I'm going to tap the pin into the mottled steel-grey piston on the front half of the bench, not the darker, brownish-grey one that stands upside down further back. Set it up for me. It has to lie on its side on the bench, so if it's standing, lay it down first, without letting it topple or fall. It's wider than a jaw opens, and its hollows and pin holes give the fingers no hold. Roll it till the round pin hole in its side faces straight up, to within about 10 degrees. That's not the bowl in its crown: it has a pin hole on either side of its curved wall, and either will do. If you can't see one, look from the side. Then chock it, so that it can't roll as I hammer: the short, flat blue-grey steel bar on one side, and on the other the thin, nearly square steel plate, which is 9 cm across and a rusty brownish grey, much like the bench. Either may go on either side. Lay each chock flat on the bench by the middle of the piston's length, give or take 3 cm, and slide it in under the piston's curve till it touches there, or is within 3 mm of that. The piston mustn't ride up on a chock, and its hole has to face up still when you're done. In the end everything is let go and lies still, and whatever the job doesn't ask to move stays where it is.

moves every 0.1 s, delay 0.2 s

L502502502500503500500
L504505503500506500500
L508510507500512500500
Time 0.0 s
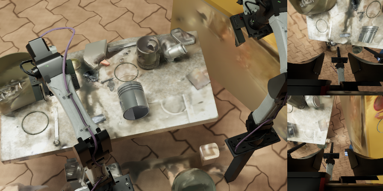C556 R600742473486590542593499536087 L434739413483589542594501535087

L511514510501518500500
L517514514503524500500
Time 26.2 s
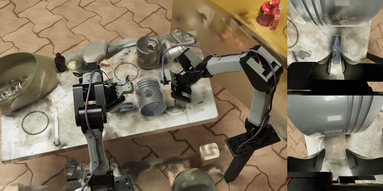C556 R534812453438578491487502599078 L480811442562578512522498402031

R489510499501503499490 L518509501
R488508501501504499490 L519509500
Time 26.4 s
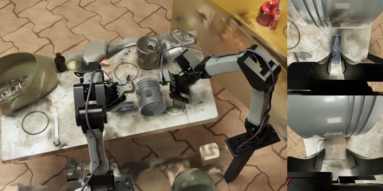C556 R533813453438578490486502599078 L481811443562578513521499402031

R488507504501505499490 L519509500
R490505506502505500490 L515508500
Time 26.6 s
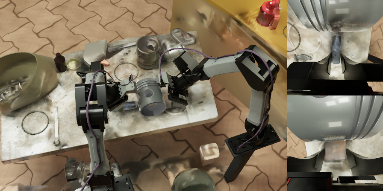C556 R531814451438578489486502599078 L483812443562577513521499402031

R490505505502504500490 L513508499499500499490
R491505505502504500490 L511507499
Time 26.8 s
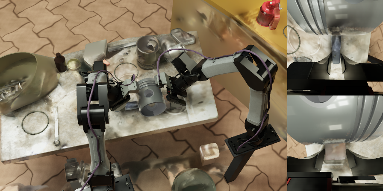C556 R530815451438578489486502599078 L485812443562577512521499402031

R489504504502504500490 L513507499500501498490
R489504504501503500490 L515507500500501497490
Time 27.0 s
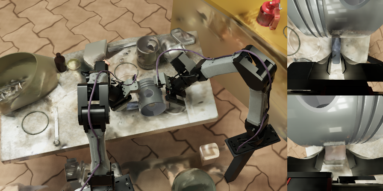C556 R529815451438578490487502599078 L486812444562577512521499402031

R491504505501503500490 L515506500501502497490
R490504504501503500490 L517506499500502496490
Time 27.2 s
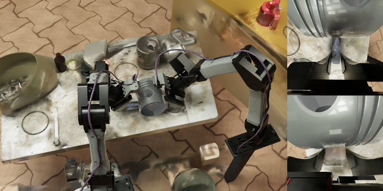C556 R528815451438578490487502599078 L486812443562577512522498402031

R489504504501503501490 L519506499500502496490
R489504504501503501490 L518506499500502496490
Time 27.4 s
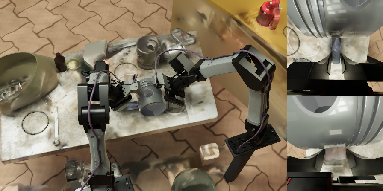C556 R528815451439579490487502599078 L486812443562577512522498402031

R489504504501503502490 L518506499501503496490
R489504504501503502490 L518506499501503496490
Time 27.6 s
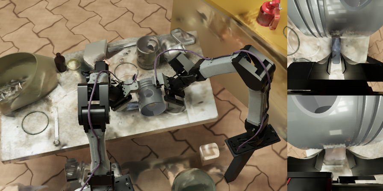C556 R528815451439579490487502599078 L487812443562577512522497403031

R489504504501503502490 L518506499501503496490
R489504504501503502490 L518506499501503496490
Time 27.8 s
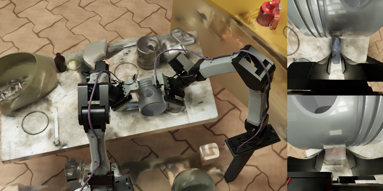C556 R528815451440579490487502599078 L487812443562577512522497403031

R489504504501503502490 L516505500501503496490
R489504504501503502490 L513502500501502495490
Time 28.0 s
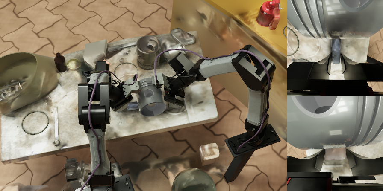C556 R528815451440579490487502599078 L487812443562578512522498402031

R489504504501503502490 L512502500501502495490
R489504504501503502490 L512502500501502495490
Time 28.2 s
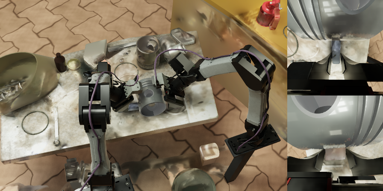C556 R528815451440579490487502599078 L488813443562578512522498402031

R491503504501503502490 L512502500501502495490
R493503505501503502490 L512502500501502495490
R497502505501503502490 L512502500501502495490
R501501505501503502490 L512502500501502495490
R505501505501503502490 L513502501501502495490
R508500506501503502490 L514502501501502495490
R508500504501502502490 L515502501501502495490
R509500504501502502490 L517503501501502495490
R509500504501503502490 L517503502501502496490
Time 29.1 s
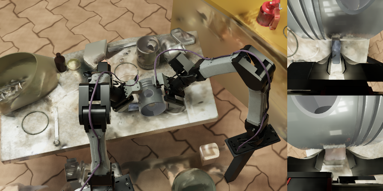C556 R528815451440579490487502599078 L488813443562578512522498402031

R509500503501503501490 L518503502501503496490
R508500503501503501490 L517503502501503496490
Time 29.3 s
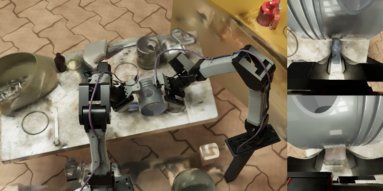C556 R528815451439579490487502599078 L488813443562578512522497403031

R507500503501503501490 L516503502501503496490
R505501503501503501490 L516503501501503496490
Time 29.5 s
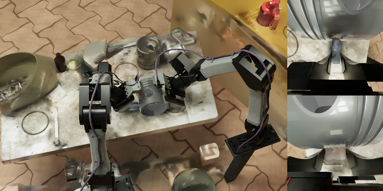C556 R529815451439579490487502599078 L489813443562578512523497403031

R502501503501503501490 L516503501501503496490
R499502502 L516503501501503496490
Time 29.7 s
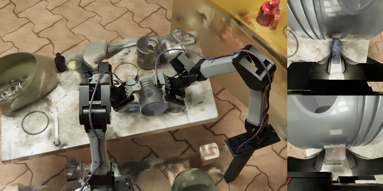C556 R529815451439579490487502599078 L489813443562578512523497403031

R496503502 L515503501501503496490
R495503502 L515503501501503496490
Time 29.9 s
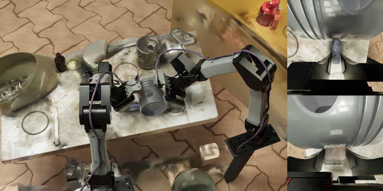C556 R529815451439578490487502599078 L489813443562578512523497403031

R494503504501503501490 L515503501501503496490
R493504504501503501490 L515503501501503496490
R493504504501503501490 L515503501501503496490
R493504504501503501490 L515503501501503496490
R493504504501503501490 L515503501501503496490
R493504504501503501490 L515503501501503496490
R493504504501503501490 L515503501501503496490
R493504504501503501490 L515503501501503496490
R493504504501503501490 L515503501501503496490
R493504504501503501490 L515503501501503496490
R495503504 L514503501501503496490
R497502503501502500490 L513503501501503496490
R498501503501502500514 L513503501501503496490
R499500502 L512503500501503496490
R499500502501501500509 L511502500501503496490
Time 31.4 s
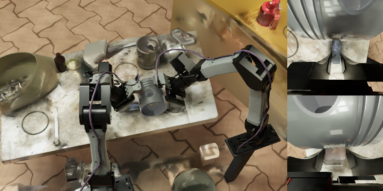C556 R529815451439578490487502599078 L489813443562578512523497403031

R503502499 L510502501501503496490
R505498498 L506501501501502498507
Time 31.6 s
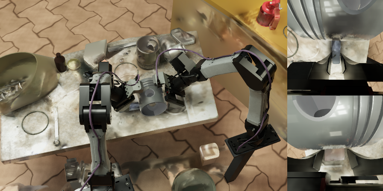C556 R528814452437577492487501599086 L489813443562578512523497403031

R506492499 L502500500501501499500
R511478499 L502500500500501500514
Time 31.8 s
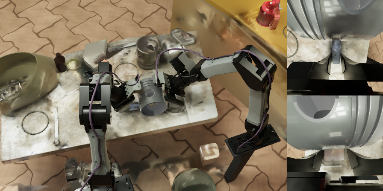C556 R528814452437577492487500599087 L489813443562578512523497403031

R517465500499499498500 L502500500500501500514
R516469499 L498501500500500502510
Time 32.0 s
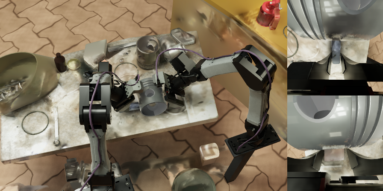C556 R528814452437577492487500599087 L490813443563577512523497403032

R524472499498498496500 L487504501500498505509
R533477498497497494500 L483506502500497506508
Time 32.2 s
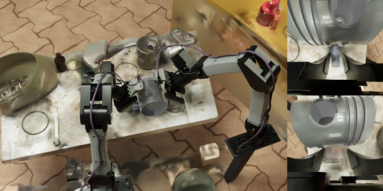C556 R527807453435575493487498599087 L493811443566574511520497402044

R539475498497496493500 L484506501500497507505
R538469498498495494500 L484500501499497506500
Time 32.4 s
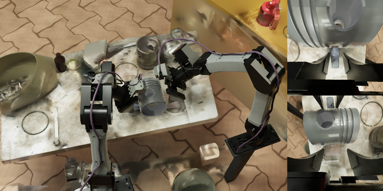C556 R528802454434575493486498599087 L494811443567573511519497402049

R536467496498494494500 L484495500499497506500
R530481492496494493500 L482480498499498505500
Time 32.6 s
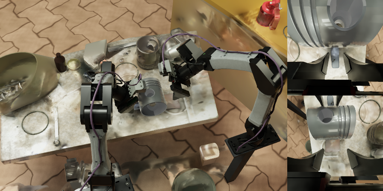C556 R532797455434575492486498599087 L493811444567574512520498402052

R524495489495496493500 L480467496499499505500
R519506488495497493500 L483472497499500504500
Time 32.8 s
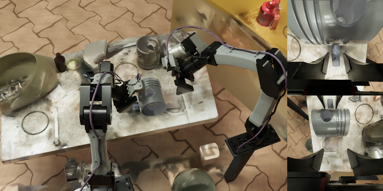C556 R535790457434574492484496599087 L492810444566574513521498402052

R517508489495498494500 L480472493498500504500
R515507491496499494500 L479478487495501504500
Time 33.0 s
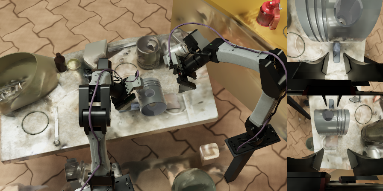C556 R536788456435575490482497598087 L490805445565575515522501402052

R514506493496499495500 L477478486495501504500
R512505494497500495500 L479478488496501504500
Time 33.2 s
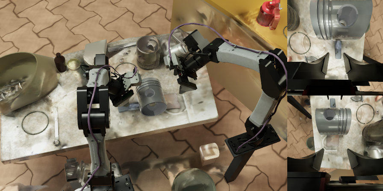C556 R537788456435575490481497598087 L489801446565574516522502403052

R509504495498500496500 L484485488496501503500
R506502497 L487489488496501503500
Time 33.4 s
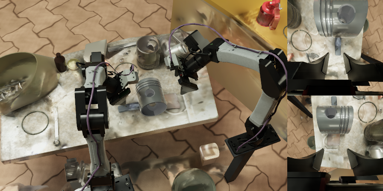C556 R538789455436576488480499598087 L486797445564575516523501403052

R504501498 L488491488496501503500
R502501500 L488490490496501503500
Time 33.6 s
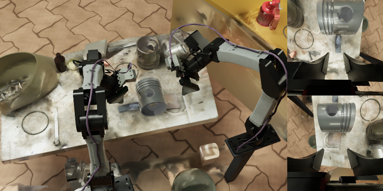C556 R540790454438577487480501598087 L483793444564575516523502403052

L489489492497501503500
L489490493497501503500
